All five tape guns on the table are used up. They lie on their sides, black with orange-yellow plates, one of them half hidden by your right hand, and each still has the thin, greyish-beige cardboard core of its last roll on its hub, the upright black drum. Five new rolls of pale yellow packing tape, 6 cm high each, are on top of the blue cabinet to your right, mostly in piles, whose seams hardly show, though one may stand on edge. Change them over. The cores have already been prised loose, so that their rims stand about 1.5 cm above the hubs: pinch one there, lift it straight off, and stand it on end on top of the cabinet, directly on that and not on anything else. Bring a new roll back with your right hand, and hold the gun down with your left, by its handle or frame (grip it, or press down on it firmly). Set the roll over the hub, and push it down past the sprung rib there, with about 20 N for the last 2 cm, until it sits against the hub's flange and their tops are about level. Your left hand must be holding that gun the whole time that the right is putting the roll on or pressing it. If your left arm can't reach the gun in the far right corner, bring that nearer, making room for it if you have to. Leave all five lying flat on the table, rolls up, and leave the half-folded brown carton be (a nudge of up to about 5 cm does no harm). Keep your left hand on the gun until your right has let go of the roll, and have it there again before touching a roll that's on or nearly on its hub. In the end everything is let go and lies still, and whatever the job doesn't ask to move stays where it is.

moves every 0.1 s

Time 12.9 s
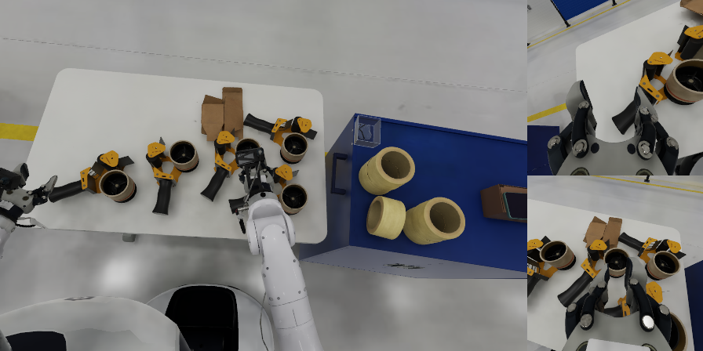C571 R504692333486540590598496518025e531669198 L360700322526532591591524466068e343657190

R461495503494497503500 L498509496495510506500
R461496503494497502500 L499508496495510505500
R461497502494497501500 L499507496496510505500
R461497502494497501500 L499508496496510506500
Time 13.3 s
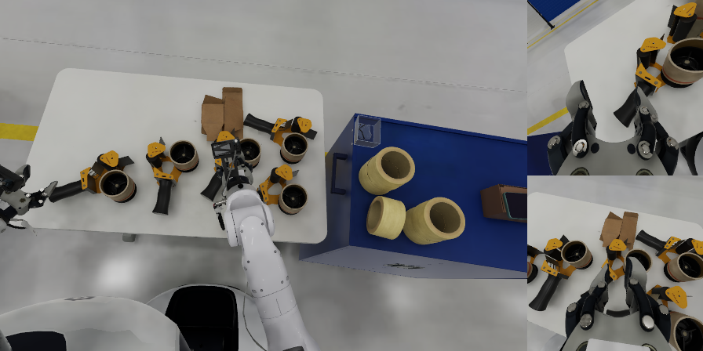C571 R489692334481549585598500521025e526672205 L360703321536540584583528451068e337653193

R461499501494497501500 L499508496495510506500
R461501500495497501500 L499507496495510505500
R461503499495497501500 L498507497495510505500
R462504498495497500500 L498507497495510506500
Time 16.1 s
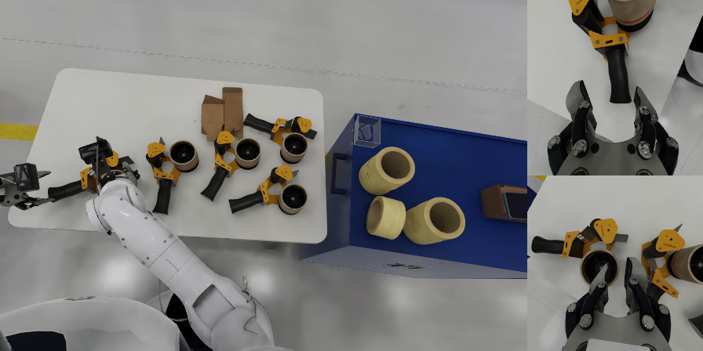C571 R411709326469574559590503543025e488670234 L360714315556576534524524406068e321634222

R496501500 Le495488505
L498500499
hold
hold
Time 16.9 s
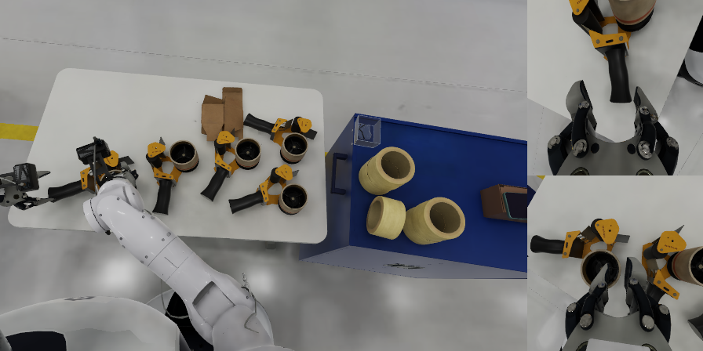C571 R411710326469574559590502544025e488669236 L360714315556576534524524406068e320632223

hold
hold
R501512500 L501510500
R503524500 L503520501500501500500
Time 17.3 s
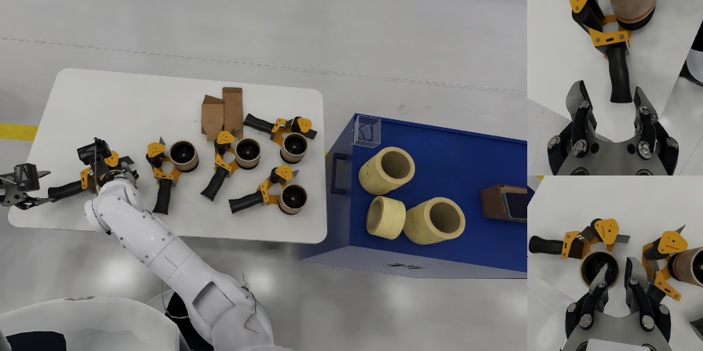C571 R411712326469574560590502544025e488669235 L360716315556576534523525406068e321633224

R504528498 L505526501
R503525499 L505524503
R501513500499500500475 L505523503
R501505500499500500475e504499506 L505523502
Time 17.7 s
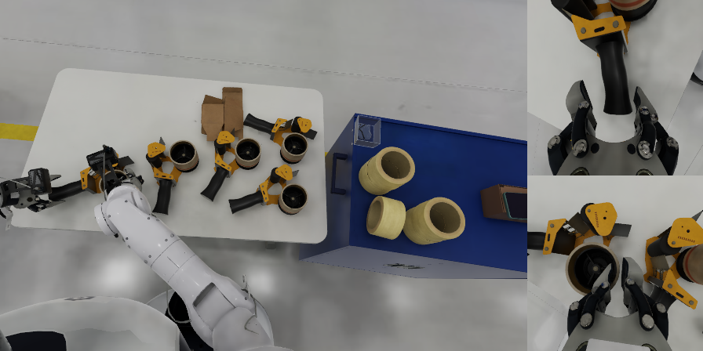C571 R412720326469575559590503544009e488670234 L361725316556576533523525406068e324638227

R499499500500500501486e505499506 L504514501500500500460e504503508
L502505500500500500460e500498505
L499501500500500500460
L499501499499500500460
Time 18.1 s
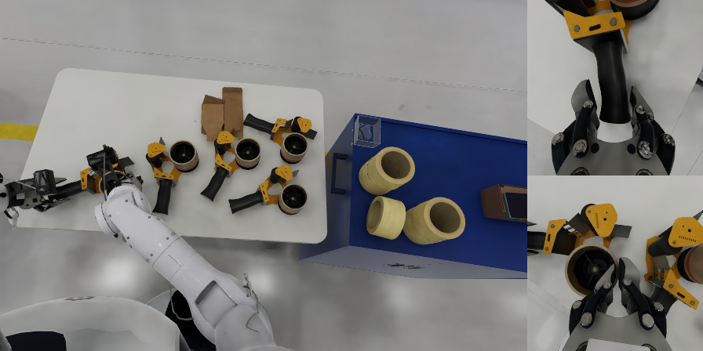C571 R412720326469575559590503544005e489670236 L362728317556576534523525406054e325639229

L499501499499500500460
L499501500500500500460
hold
hold
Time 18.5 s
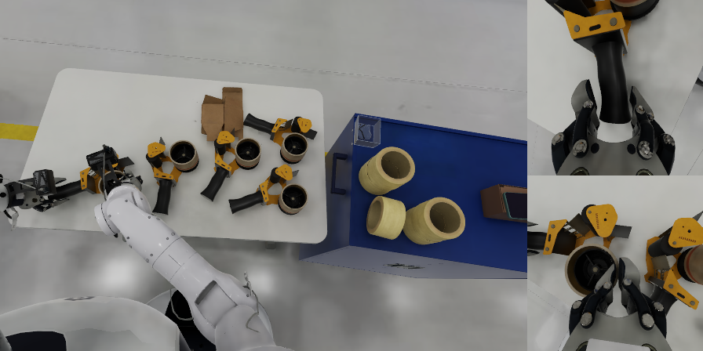C571 R411720326469575559590503544005e489670236 L362728317556576534523525406054e325639229

L500500499
L500499500
R501492501
R501484501
R500479501
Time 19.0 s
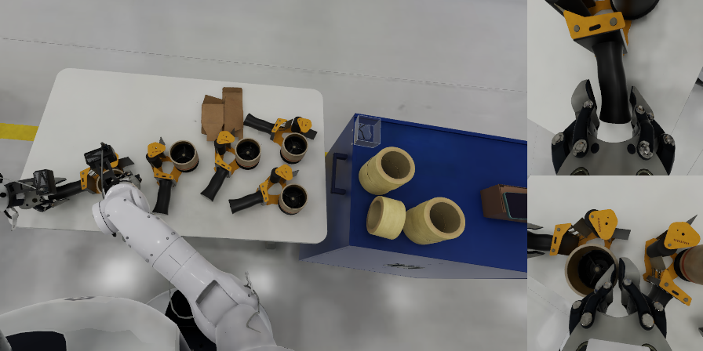C571 R412716326469575559590503544005e490669236 L362728317556576534523525406054e325639229

R500479501
R500479500
R500480500e505497510 Le497494503
R504477499500501500497e507498510 Le497493504
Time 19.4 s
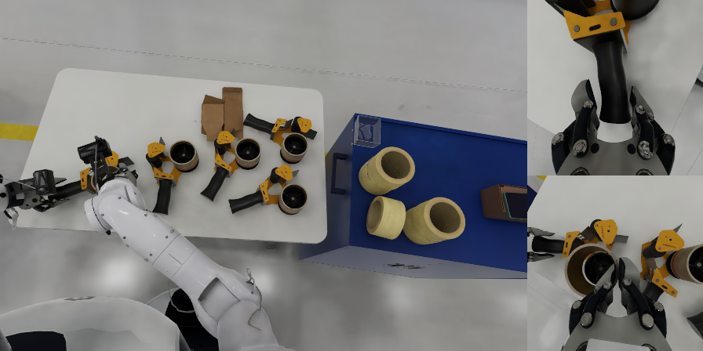C571 R412707326469575559590503543005e491669238 L362728316556576534523525406054e325638229

R509473499500503499497
R517473497500505500497
R524475496500507500497
R526480495500508500497
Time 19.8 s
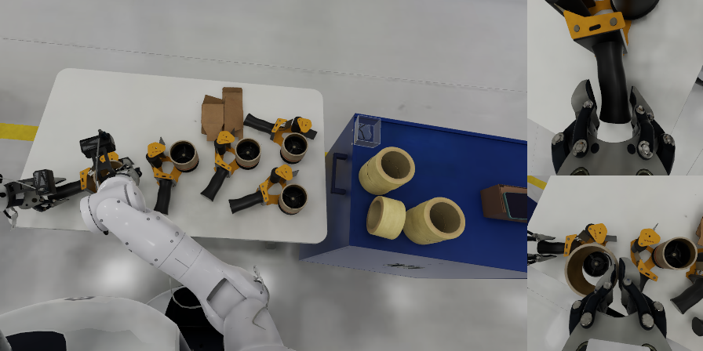C571 R420697324475575561593503535005e495669239 L362728316556576533523525406054e325637229

R527482495500508500497
R528485495500507500497
R525487496500506500497
R518490496500505500497
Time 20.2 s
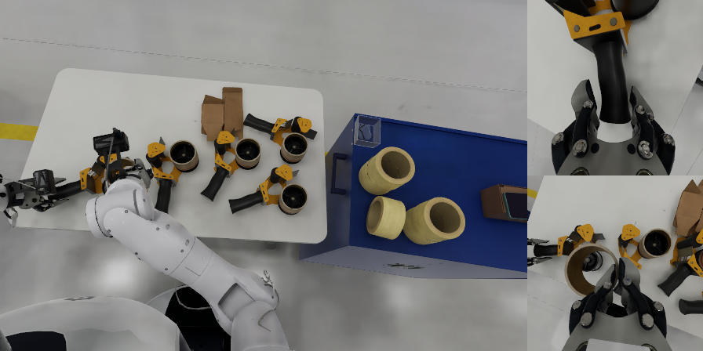C571 R430691322481575564596502526005e500671237 L362728316556576533523525406054e325637230

R514492497500504500497
R513495497499503500497
R512496498499503500497e498503490 Le498495503
R510496498500503500497e495504488 Le498494503
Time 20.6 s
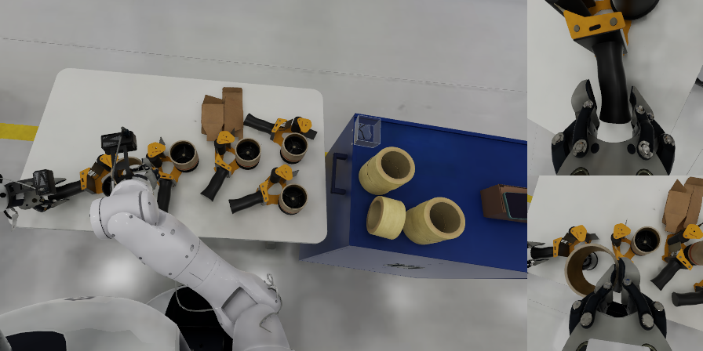C571 R435688321484574565598502522005e501671236 L362728316556576534523525406054e324636230

R506497497
R506498498499502501497
R507498498
R508498498499502500497
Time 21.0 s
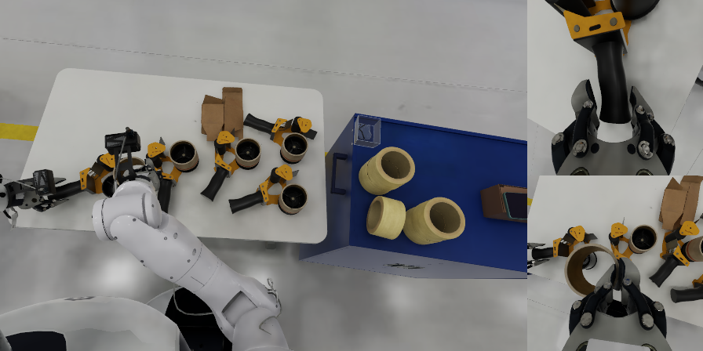C571 R437687320485574565598503520005e501672234 L362728316556576533523525406054e324636230

R507498499e493502490
R503500499e492502490
R499501498
hold
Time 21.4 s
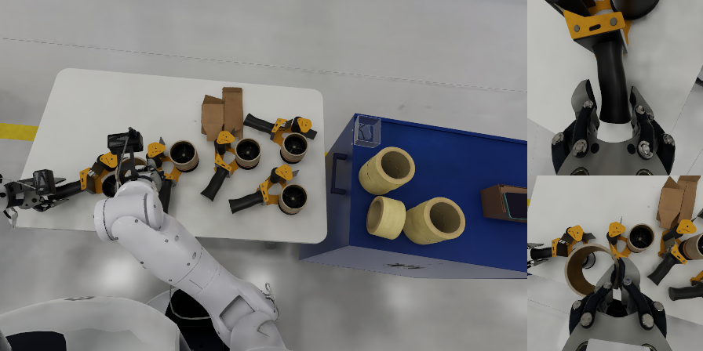C571 R439686320485575565598503519005e500672232 L362728316556576533523525406054e324636231

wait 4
R501501501500500499497e501500502
R504502505501499497497e506499507
R510503511503497494497e514497514
R516505518504495490497e522494522
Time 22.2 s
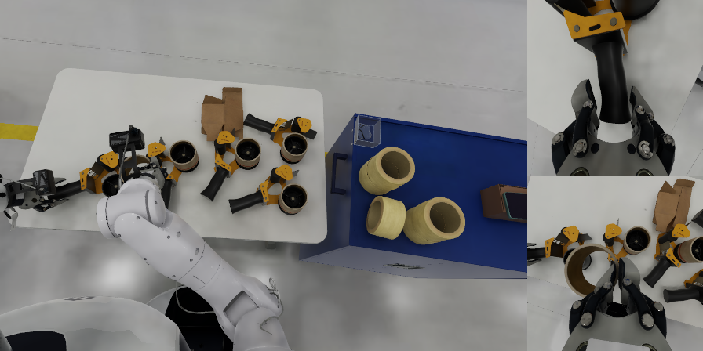C571 R441687323488574566598497521005e504671236 L362728316556576533523525406054e324636231

R524505525505494487497e529489529
R534504532506494484497e535484533
R546502540506495481497e541478536
R560498547506496479497e545470538
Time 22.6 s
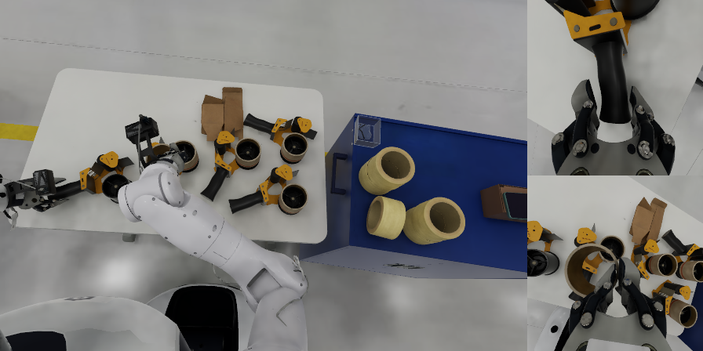C571 R457688336499572570592473529005e518664248 L362728316556576533523525406054e324636231

R576491554506499478497e550462536
R594483557505503478497e553454532
R611471558504507478497e555446527
R628458555504511479497e556440518
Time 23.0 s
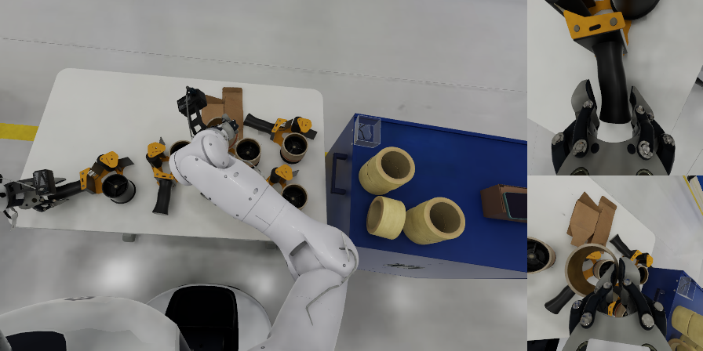C571 R496680356523566572581446523005e539646258 L362728316556576533523525406054e324636231

R641444547504515481497e555436507
R653432533503519484497e553435495
R595454516502512492497e531461493
R600450504503514495497e530462485
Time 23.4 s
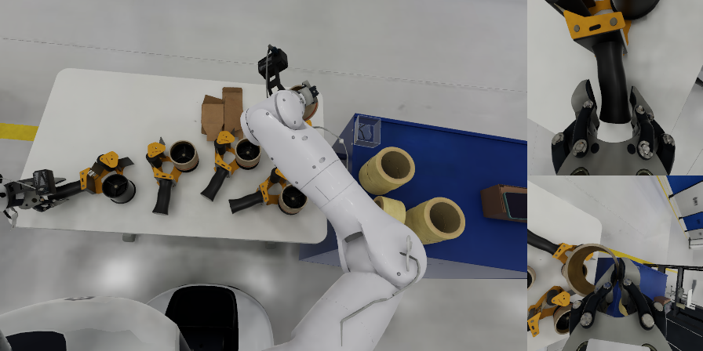C571 R545659365548558566573432507005e557624257 L362728316556576533523525406054e324636231

R628438490502519497497e537453473
R605446491504517497497e527465478
R598450477504517500497e524470472
R618447455504521504497e528467459
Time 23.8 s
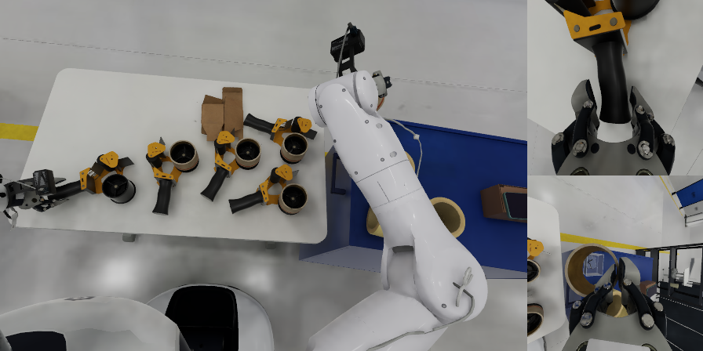C571 R588638356563556554572432487005e568611247 L362728316556576533523525406054e324636231

R597454463505518503497e521477467
R586464453505517506497e517484464
R596468432507519512497e518485452
R580473443507517508497e513491461
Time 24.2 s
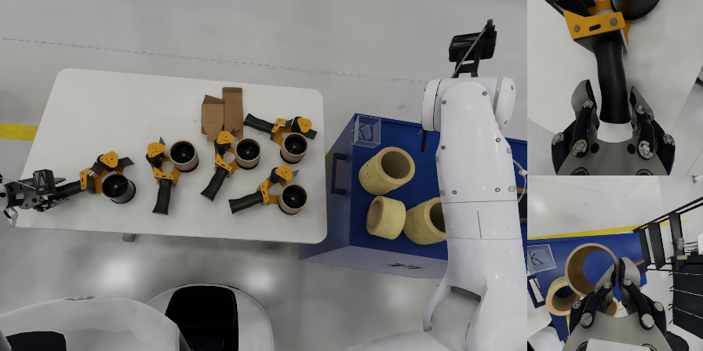C571 R626623332570559541572442462005e575603229 L362728316556576533523525406054e324636231

R566485441507515509497e509498463
R569494426509516515497e508502454
R583500403513521519497e507509444
R563514411513518519497e502515450
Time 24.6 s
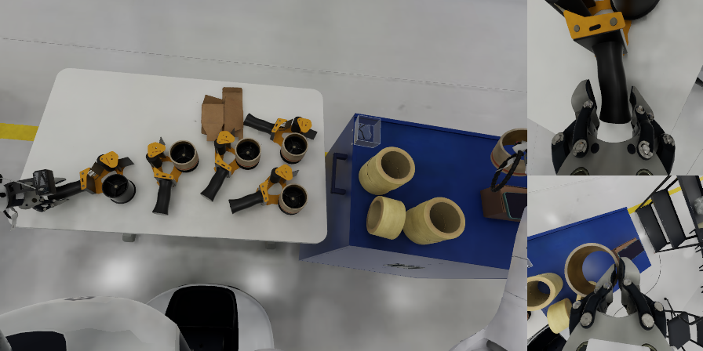C571 R651622301565568535571464439005e577605212 L362728316556576533523525406054e324636231

R546524423513515518497e499520458
R533529435513512517497e496522465
R523530447512509515497e495521472
R515528460510507512497e495518479
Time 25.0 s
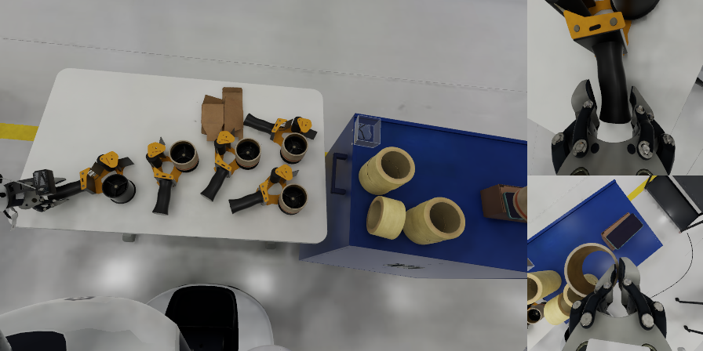C571 R662633276555574539565491425005e576612199 L362728316556576533523525406054e324636231

R509522472507506509497e496514486
R504514484504503506497e497509493
R501506494501501503497e499504498
R500503498
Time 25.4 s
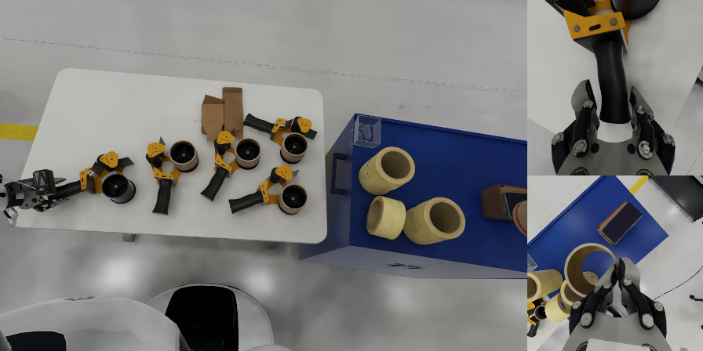C571 R664638270551576541563500422005e575616195 L362728316556576533523525406054e324636231

hold
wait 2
R500516500
R500530500
R500526498
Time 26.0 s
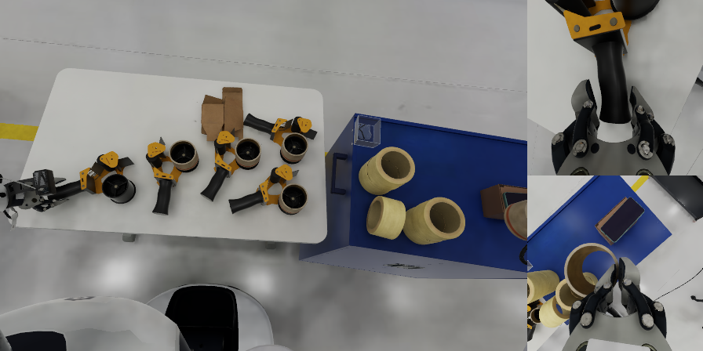C571 R664645270551576540563499422005e574617194 L362728316556576533523525406054e324636231

R499526499
R500531500501500499497
R499536498
R499536498
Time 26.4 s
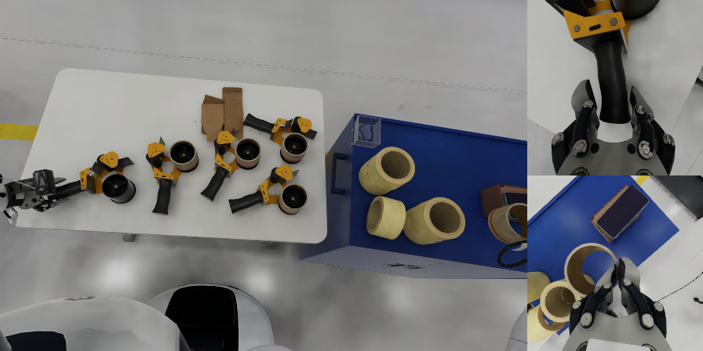C571 R664657270552575541563499422005e573620192 L362728316556576533523525406054e324636231

R499536500
R499535498
R499535498
R500537499
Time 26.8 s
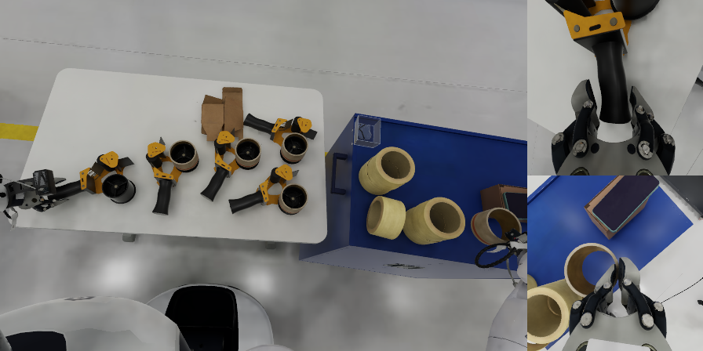C571 R664670271552575541563499422005e572622191 L362728316556576533523525406054e324636231

R500536498
R499535498
R499535499
R499532498
